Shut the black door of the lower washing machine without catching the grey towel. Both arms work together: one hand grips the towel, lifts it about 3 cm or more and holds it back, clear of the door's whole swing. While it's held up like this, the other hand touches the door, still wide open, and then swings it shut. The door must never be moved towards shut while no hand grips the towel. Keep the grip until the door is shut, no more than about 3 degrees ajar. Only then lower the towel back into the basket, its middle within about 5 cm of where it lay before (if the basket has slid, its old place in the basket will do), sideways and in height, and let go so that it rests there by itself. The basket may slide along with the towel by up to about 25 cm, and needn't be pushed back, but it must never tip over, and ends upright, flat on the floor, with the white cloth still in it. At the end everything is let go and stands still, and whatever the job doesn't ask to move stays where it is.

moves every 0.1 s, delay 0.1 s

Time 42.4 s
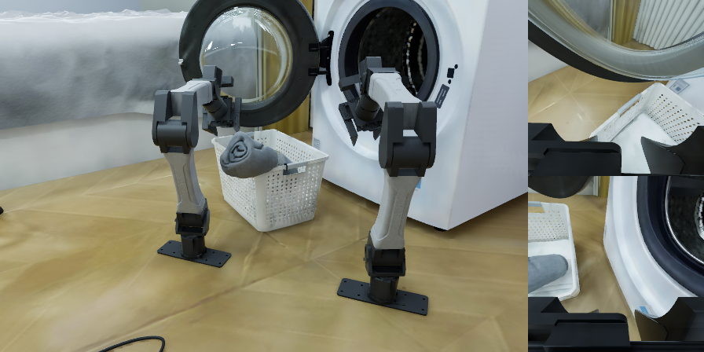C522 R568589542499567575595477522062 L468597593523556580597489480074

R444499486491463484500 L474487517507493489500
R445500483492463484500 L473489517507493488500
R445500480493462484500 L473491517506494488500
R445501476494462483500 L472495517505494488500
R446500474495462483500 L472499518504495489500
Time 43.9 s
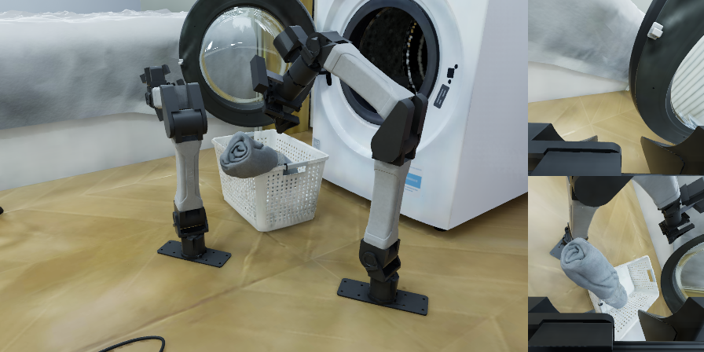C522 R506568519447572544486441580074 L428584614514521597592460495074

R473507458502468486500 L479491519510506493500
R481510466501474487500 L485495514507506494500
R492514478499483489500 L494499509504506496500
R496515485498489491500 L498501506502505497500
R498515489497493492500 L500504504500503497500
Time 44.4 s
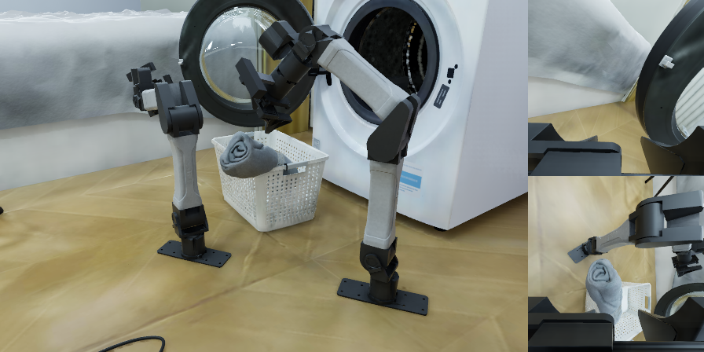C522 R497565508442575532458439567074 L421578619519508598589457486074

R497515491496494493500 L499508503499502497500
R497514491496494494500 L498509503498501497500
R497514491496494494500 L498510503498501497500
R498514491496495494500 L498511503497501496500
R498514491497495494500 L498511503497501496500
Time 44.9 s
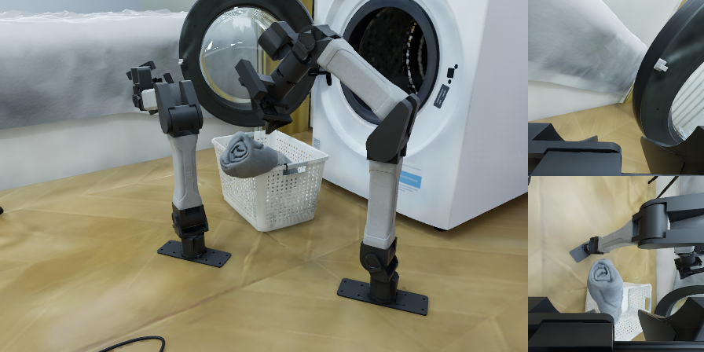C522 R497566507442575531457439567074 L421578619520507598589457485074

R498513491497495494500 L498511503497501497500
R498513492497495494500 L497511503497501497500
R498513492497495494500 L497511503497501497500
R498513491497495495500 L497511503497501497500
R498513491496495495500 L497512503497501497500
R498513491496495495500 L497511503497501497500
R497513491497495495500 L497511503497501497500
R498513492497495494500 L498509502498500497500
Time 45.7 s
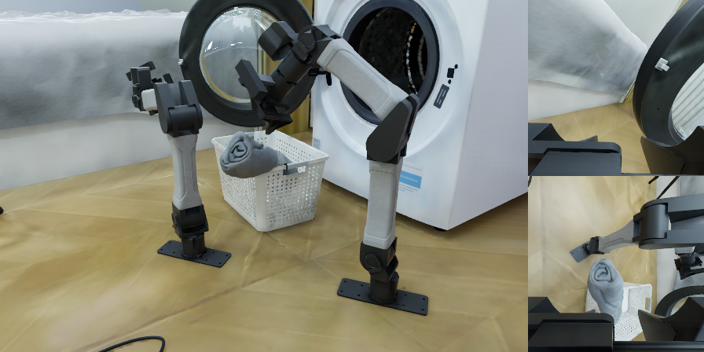C522 R497566507442575531457439567074 L421578620521508598589457484074

R498513492497495494500 L498509502498500497500
R498513492497495495500 L498509502498500497500
R498513492496496495500 L498509502498500498500
R498513492496496495500 L498509502498500498500
R498513492496496495500 L498509502497500498500
R498513491496496495500 L498509502497500498500
R498513492496496495500 L498509502498500498500
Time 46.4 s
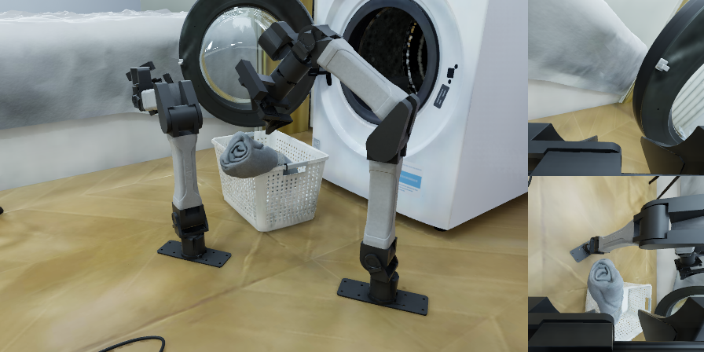C522 R497566507442576531456439567074 L421578620521507598589456484074

R498512492497496495500 L498510502497500498500
R497512493497496495500 L498510502497500498500
R497511493497496495500 L498510502497500498500
R497511494497496495500 L498510502497500498500
R498510494498496496500 L498510502497500498500
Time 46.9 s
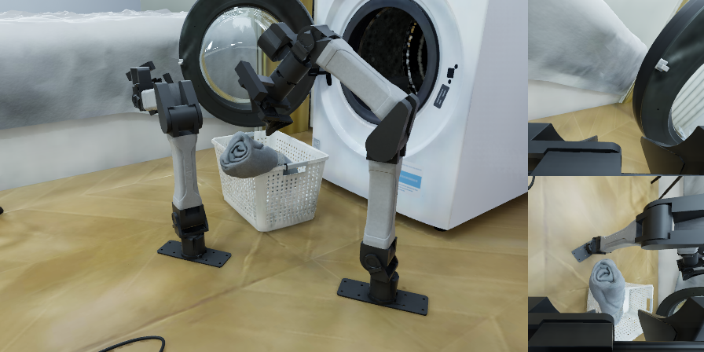C522 R497567507443577530455441567074 L421578620521507598589456484074

R498509493498496497500 L498509502498500498500
R498508493498496497500 L498508501
R498508493498496497500 L499505500
R498508493498496497500 L500503499
R498509493498496497500 L500503499
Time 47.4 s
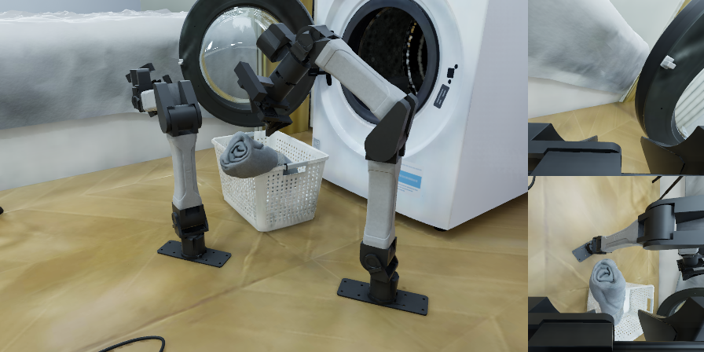C522 R496567507443577530455441567074 L420580620521508597588456485074

R498509493498496497500 L500503499
R499508494498497497500 L500503499
R500508495498498497500 L500503499
R500508495498498497500 L500503500
R500508495498498497500 L500503500
R500508495498498497500 L501503500
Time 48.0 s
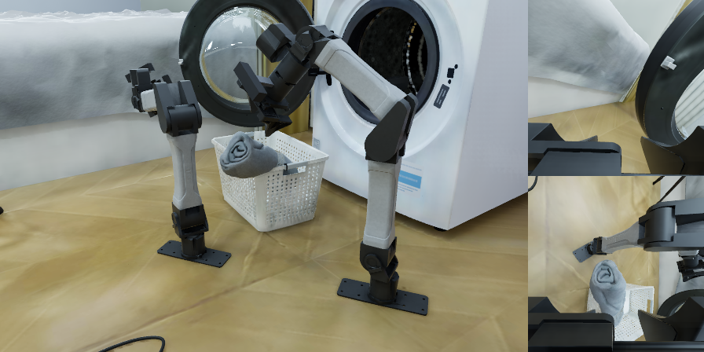C522 R496567507443577529454441566074 L420579620521508597588455485074

R500508495498498497500 L501503500
R500508496498498497500 L500503500
R501506497498498497500 L500503500
R501504499 L500503500
R500503500 L500503500
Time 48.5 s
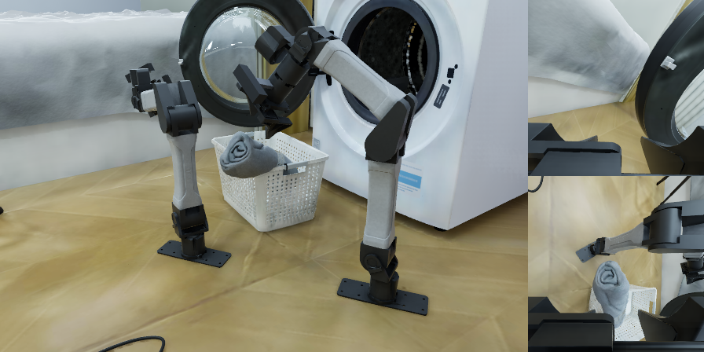C522 R496568505444578527452443567074 L420579620521508597588455485074

L500503500
L500503500
L500503500
R487504497498495499500 L500503500
R476507492496491499500 L500503500
R470514487494490498500 L500503500
R472517484494490497500 L501503500
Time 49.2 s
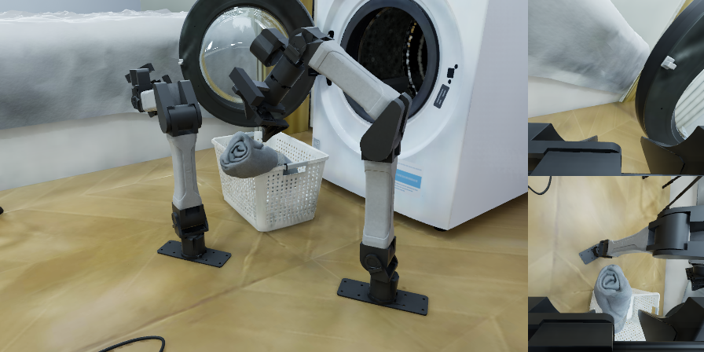C522 R492571504445581521447446566074 L420580620521508597588455485074

R483511487496494498500 L500502500
R487509490497496498500 L500502500
R489510493497497498500 L500502500
R489512493496497497500 L501502500
R491510495497498498500 L501502500
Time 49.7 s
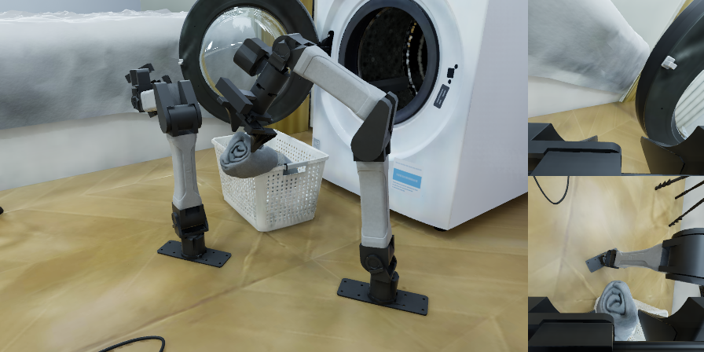C522 R485577500447584511439453564074 L420580620521508597588455485074

R492509496497499498500 L501502500
R493507496
R493508497498500498500
R493509497498500497500
R494508499
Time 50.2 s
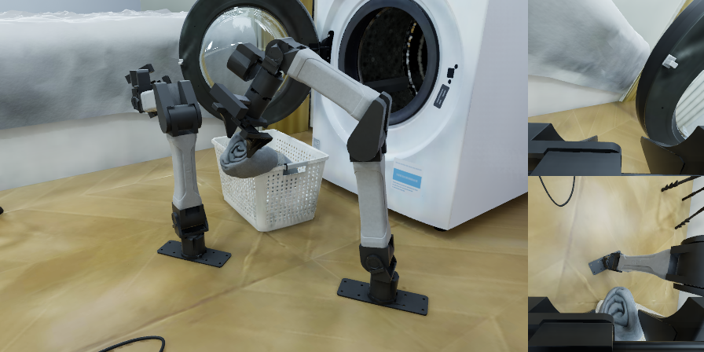C522 R483580498449586508436456563074 L420580620521509597588454485074

R495507500
R497505501499501499500
R498503501
R498503501
R498503501
R498503500
R498502500
R498502501
R498502500
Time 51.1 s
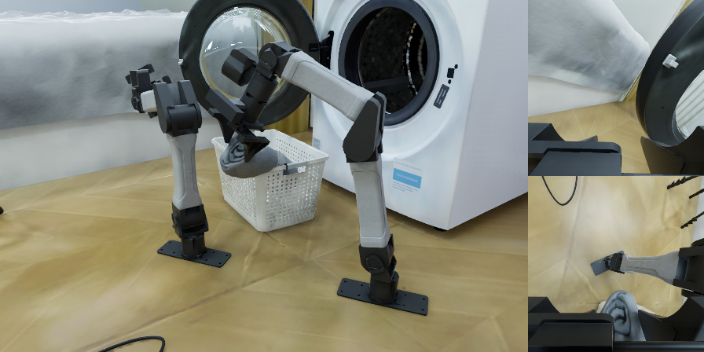C522 R482582498451587507435458564074 L420580620521509597588455485074

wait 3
R501499503
R503497507500502501500
R504499509
R505500511
R506502512500501500500
R506503513
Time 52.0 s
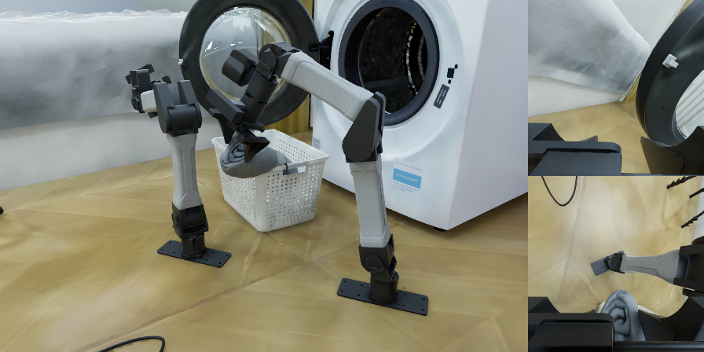C522 R482583499451587506435459564074 L420580620521509597588455485074

R507502514
R508502516
R509501516503502499500
R510501517503503499500
R511500519503503499500
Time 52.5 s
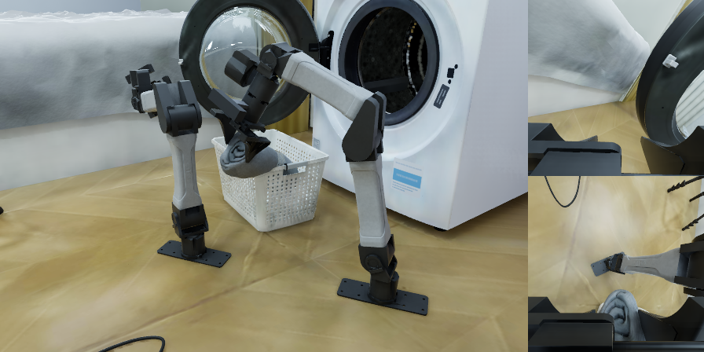C522 R482583500450587503434460563074 L420580620521509597588455485074

R511500518503504499500
R511500516503504498500
R511500515504505498500
R510500514504505498500
R510500513504505498500
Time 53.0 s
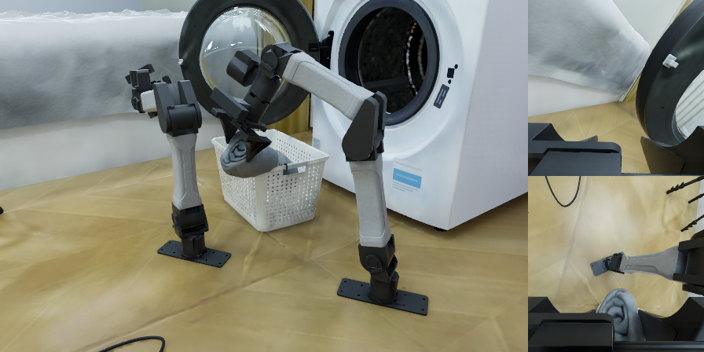C522 R482583502449586502434459563074 L420580620521509597588455485074

R510500513504505497500
R510500513504504497500
R510499512504504498500
R510499512504504498500
R510499512504504498500
R510499512504504498500
R510499512504504498500
R510499510503504498500
R509499509503504498500
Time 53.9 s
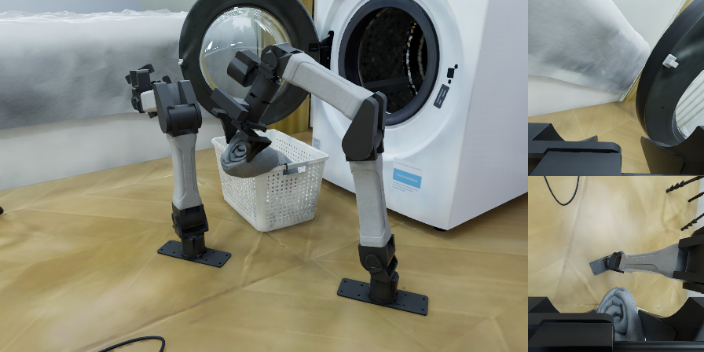C522 R483584503449586503434459563074 L420580620521509597588455485074

R508498508503504498500
R508498507503503498500
R508498507503503498500
R507498506503503498500
R507498506503503498500
R507498506503503498500
R507498506503503498500
R507498505503503498500
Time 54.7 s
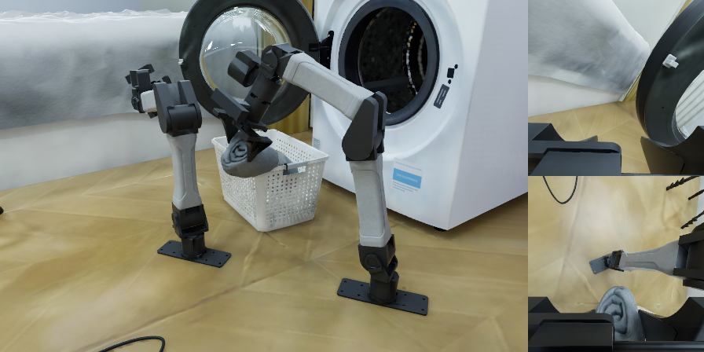C522 R483584504450586504435459564074 L420580620521509597588455485074

R506498505503503498500
R506498505502502498500
R506498505502502498500
R506498504502502499500
R506498504502502499500
R506498504502502499500
R506498504502502498500
R506498504502502499500
R506498504502502499500
R505498504502502499500
R505498504502502499500
R505498504502502499500
R505498503502502499500
R505498504502502499460
R505498503502502499460
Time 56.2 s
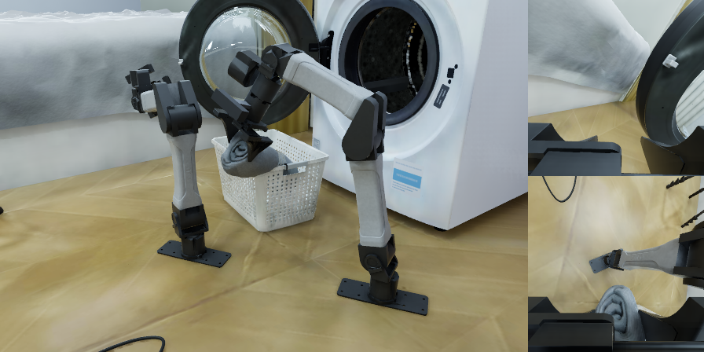C522 R484584504450587504435459564070 L420580620521509597588455485074

R504498503502502499460
R504498503502502499460
R504497503502502499460
R504497503502502499460
R504497503
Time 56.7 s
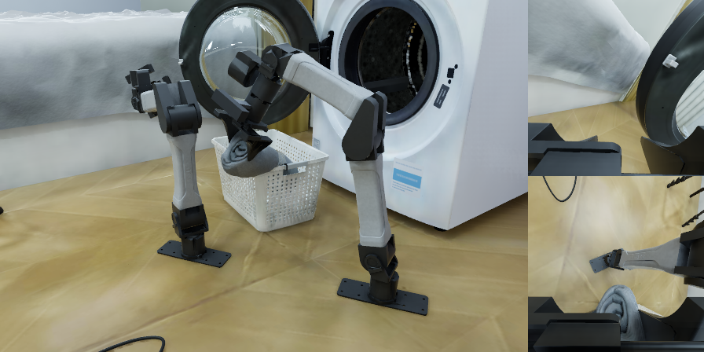C522 R484584504451587504435460564068 L420580620521509597588455485074

R504498503
R504497503
R504497503
R504497503
R504497503
R504497503
R503497503
R503497503
R502498503
R502498502
R501498502
R501498502
R501498502
R501498502
R501498502
R500498502
R500498502
R500498501
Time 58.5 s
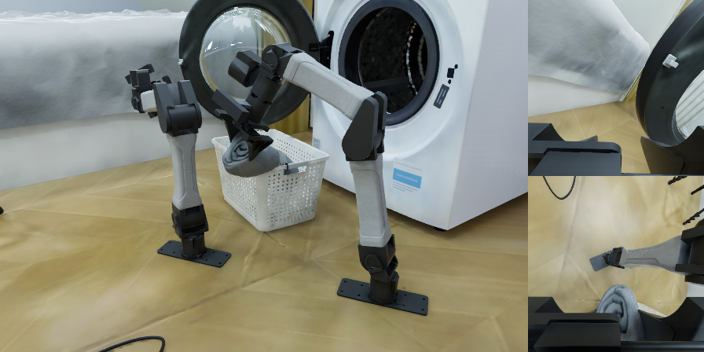C522 R485584504452587506435460564068 L420580620521509597588455485074

R500498501
R501495500501499502490 L500499504499501496482
R501493499501498503490 L499499507499502493482
R504487493501495507490 L499497515498505486487
R507482487501493510490 L499496522497507481500
R509478481501490513490 L498493525497509477490
R506476475500488515490 L499490522497509476500
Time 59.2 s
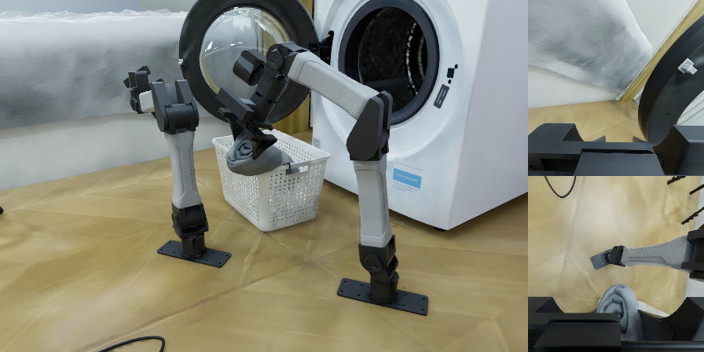C522 R489582504450586507436458564068 L420582626526510596578440485049

R500476470500486517490 L499488520497510476492
R496477466499485518490 L499487519497510476500
R494477463498484519490 L499488518497510476491
R493477460496483519490 L499491517496511475500
R493478457495483519490 L499492515495512476491
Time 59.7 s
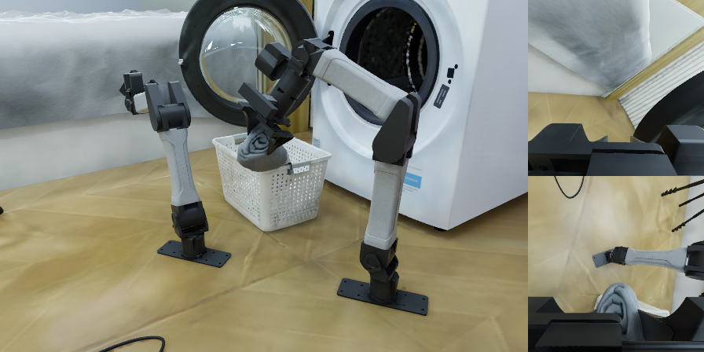C522 R497577499443582509435449556067 L420581634537506593555418483031

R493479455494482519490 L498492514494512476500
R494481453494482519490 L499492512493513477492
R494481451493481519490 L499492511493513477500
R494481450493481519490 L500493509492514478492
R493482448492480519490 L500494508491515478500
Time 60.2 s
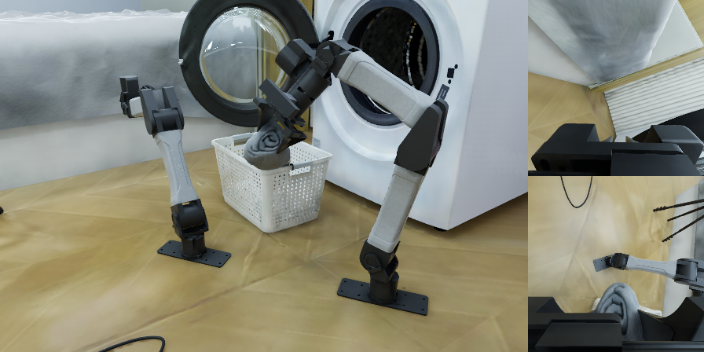C522 R502574492435576507437442552061 L419581640548502588530406486023

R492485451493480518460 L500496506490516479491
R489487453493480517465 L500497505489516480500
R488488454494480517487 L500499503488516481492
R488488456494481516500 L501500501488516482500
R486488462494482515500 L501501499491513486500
